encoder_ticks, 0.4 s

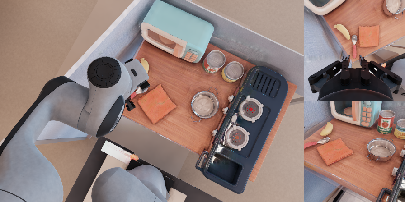R joints -15 -37 67 -167 53 136 -12, 246 201 118, 0 -1 -100, -50 -87 0, 33. Camera 183 58 971, 10 6 -99, 46 -89 -1
1875,1628,2815,152,2654,3600,1913,33

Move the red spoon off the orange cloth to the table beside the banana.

done
